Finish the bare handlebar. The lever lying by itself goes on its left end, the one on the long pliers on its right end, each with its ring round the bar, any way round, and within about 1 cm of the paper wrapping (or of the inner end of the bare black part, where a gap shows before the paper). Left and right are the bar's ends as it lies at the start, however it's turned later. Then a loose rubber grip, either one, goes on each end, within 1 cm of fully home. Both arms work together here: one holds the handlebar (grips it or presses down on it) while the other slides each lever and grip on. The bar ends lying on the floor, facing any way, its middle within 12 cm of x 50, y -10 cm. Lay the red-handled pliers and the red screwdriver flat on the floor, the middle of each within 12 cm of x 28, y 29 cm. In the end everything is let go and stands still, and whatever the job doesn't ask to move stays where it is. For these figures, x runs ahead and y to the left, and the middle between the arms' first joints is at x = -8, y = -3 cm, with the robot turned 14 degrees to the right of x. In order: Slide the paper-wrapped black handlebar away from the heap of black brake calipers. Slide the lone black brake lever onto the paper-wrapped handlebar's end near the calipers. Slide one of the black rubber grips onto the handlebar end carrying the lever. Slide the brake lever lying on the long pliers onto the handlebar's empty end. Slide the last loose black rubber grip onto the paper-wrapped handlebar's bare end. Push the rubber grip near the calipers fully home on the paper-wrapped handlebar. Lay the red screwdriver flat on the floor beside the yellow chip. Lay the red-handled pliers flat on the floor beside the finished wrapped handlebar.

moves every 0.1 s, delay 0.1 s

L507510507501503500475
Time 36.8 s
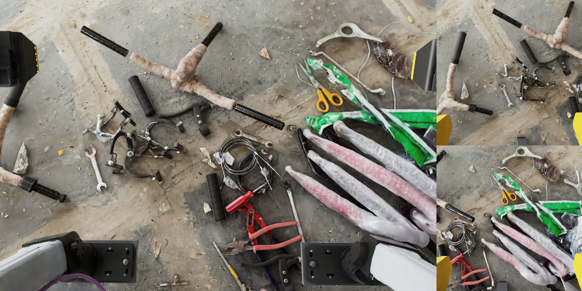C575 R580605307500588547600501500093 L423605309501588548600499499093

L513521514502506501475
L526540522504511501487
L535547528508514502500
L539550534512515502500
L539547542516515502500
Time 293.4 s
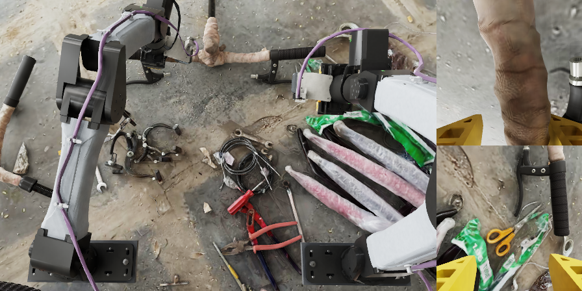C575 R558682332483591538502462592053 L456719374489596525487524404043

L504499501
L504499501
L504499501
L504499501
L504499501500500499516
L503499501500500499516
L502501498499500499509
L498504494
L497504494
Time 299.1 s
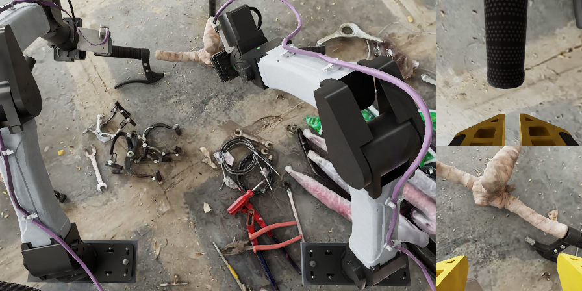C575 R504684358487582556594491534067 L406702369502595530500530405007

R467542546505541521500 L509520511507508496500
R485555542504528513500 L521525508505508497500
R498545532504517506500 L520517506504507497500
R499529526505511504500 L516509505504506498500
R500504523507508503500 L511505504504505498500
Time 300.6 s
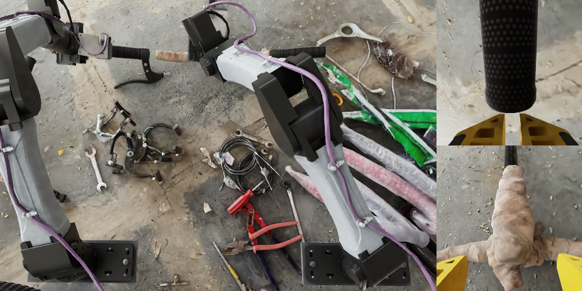C575 R494704374494577564600509499067 L410709372508593536494537407007

hold
hold
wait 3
R498504503
R498508507
R498516513
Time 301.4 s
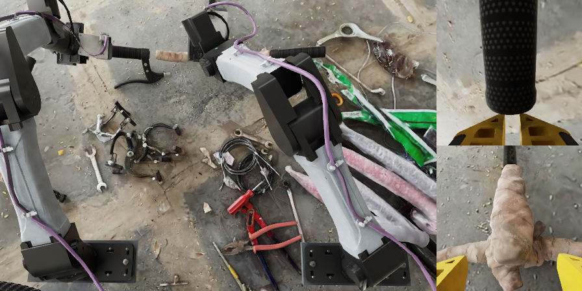C575 R494705375494576564600509498067 L410709372509593536493537407007

R501524516
R503528517
R506530515497499498500
R507525509496499497500
R506520504495498497500
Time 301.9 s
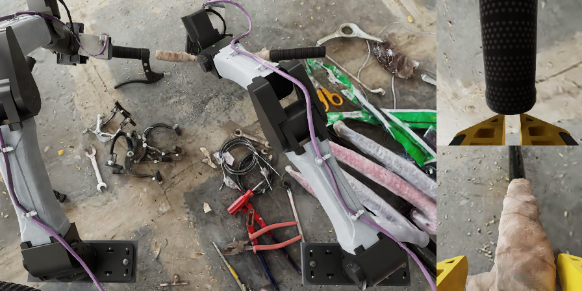C575 R492713384494574567599511497067 L410709372509593536493537407007

R504513499495497497500
R503508496495497497500
R504507494495497497500
R504507494496497498500
R504508494496497498500
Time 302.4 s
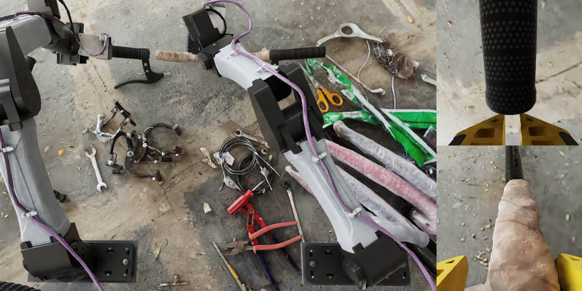C575 R492714385494574567599511496067 L410709372509593536493537407007

R504508494496497498500
R504507494496497498500
R503507495496498498500
R502506495497499499500
R501504496
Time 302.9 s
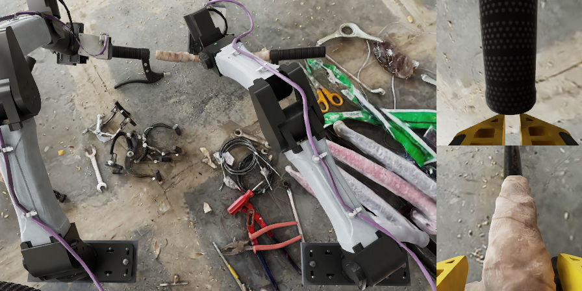C575 R493715384494576565600509498067 L410709372509593536493537407007

R500503498
R500502498
R500502499
R501502499
hold
R500501499500500500460
R500500500500500500460
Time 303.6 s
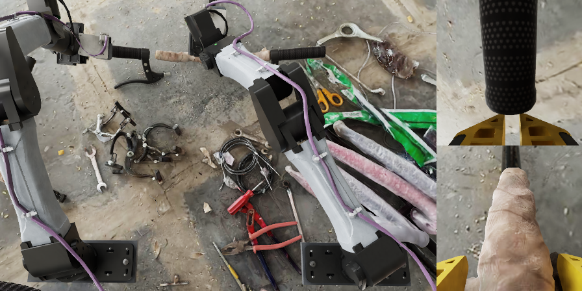C575 R494716383494577564600509498048 L410709372509593536493537407007

R499498501501500500460
R499498501501501501460
R499498501501501501460
R499499501500501501460
hold
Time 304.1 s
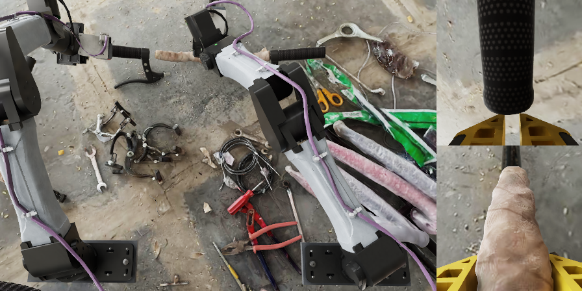C575 R494716383494577564600508499045 L410709372509593536493537407007

R499498501
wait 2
R499498501 L503500500
L505501500
L507501500
L510501502
L509499503
L508499504
R499498501 L508500504
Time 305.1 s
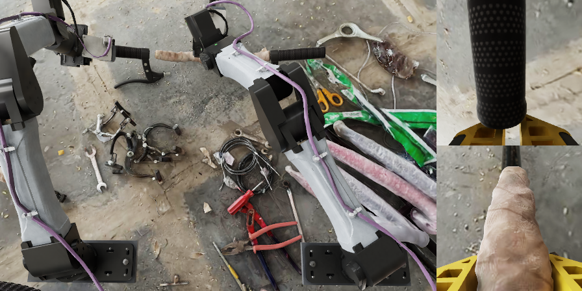C575 R494716383494577563600508499045 L413710371509593535493536407007

L508500504
L510500504
L511500504
L511500504
L510499504
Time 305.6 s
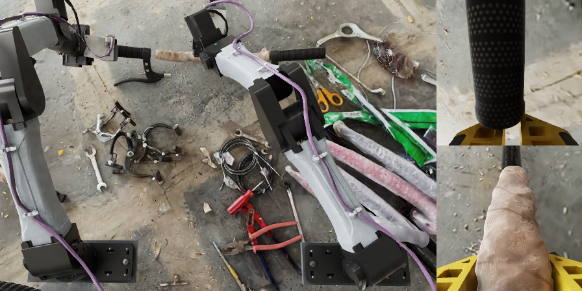C575 R494716383495577563600508499045 L414710371508593535494536407007

L509499503
L509499503
L509499503
L509499503
L509499503
